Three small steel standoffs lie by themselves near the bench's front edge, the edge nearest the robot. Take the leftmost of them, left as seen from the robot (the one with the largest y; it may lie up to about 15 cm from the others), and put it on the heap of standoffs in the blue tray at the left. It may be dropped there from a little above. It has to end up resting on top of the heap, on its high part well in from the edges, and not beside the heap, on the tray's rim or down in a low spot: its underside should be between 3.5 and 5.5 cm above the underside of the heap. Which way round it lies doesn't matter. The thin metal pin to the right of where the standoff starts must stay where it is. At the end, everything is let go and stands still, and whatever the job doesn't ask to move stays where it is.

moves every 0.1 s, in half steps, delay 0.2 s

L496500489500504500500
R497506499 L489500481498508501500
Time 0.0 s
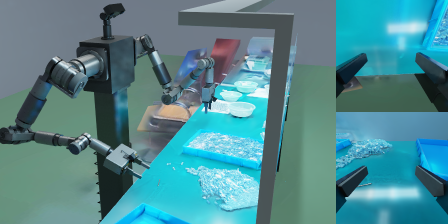C520 R476696593587537469466501406080e330669634 L563693780500600498464498407080e512671807

R496506499 L477498442496520499500
R498504501 L465498409495530498500
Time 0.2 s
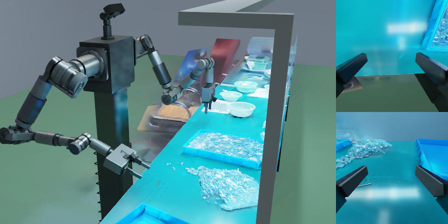C520 R476696593587537469466501406080e330669635 L563692779500600498463498407080e512671806

L455498387495538498500
L451500377493542498500e498498465
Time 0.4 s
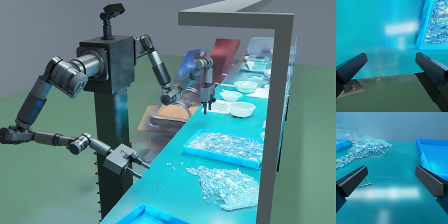C520 R476696593587537469466501406080e330669635 L562692775501600497458498409080e512671805

L451502375492542496500e502494470
L453504383494540496500
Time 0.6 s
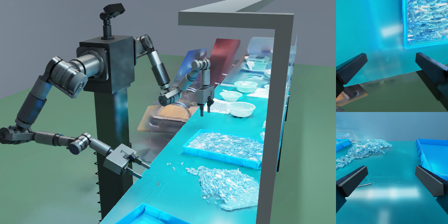C520 R476696593587537469466501406080e330669635 L557691763502600495445497416080e511671799

L452506379493542498487
L451508377493542498487
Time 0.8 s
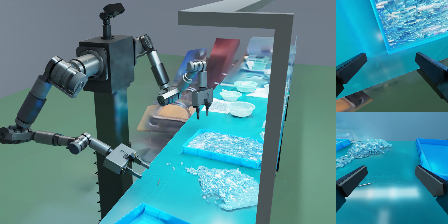C520 R476696593587537469466501406080e330669635 L551692746503599490430495429080e511671795

L451510377494540496485e513480465
L452514379494542496488e519476470
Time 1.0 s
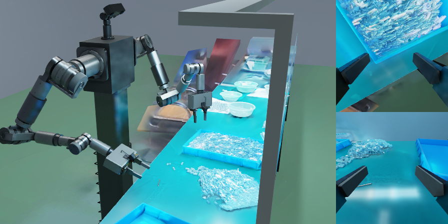C520 R476696593587537469466501406080e330669635 L546692733502599487420494441070e511670791

L458516385494542496485
L455518382494540496488
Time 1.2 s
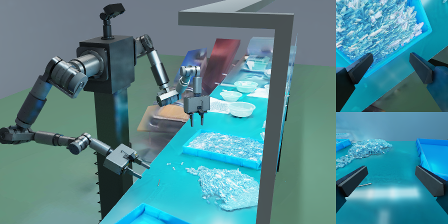C520 R476696593587537469466501406080e330669635 L541694718502599483411494455058e511668786

L453522381494540496485
L453526381494540496488e511464449
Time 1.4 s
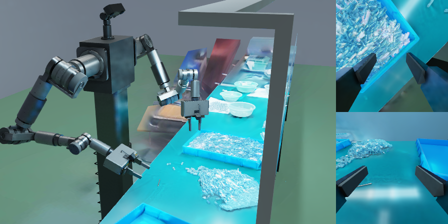C520 R476696593587537469466501406080e330669635 L536696706501598480405495469047e512666782

L454532385494540496490e511460449
L462536388495542493493
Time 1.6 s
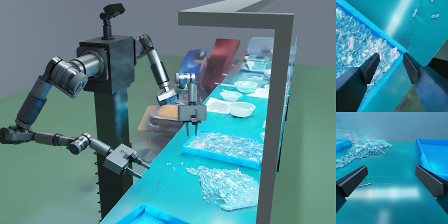C520 R476696593587537469466501406080e330669635 L531698693499597477401495484036e512663776

L462544395496538495500
L460548402495536498500
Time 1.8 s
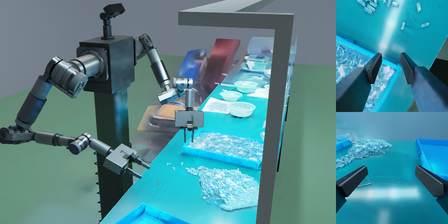C520 R476696593587537469466501406080e330669635 L527702680498597475400498501030e513659771

L469546426497522499500
L478540451500506500500
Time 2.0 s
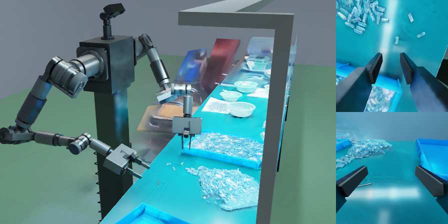C520 R476696593587537469466501406080e330669635 L523707668496596473401500515029e511656764

L486526473
L492514490
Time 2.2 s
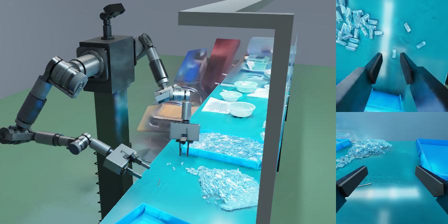C520 R476696593587537469466501406080e330669635 L520712661494596472402501521029e509653760

L497506499
hold
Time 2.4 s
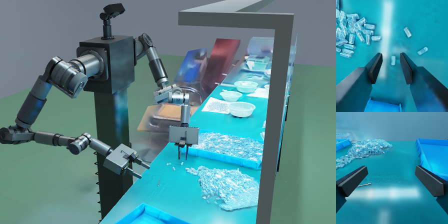C520 R476696593587537469466501406080e330669635 L519714659494596472402501522028e509652758

hold
hold
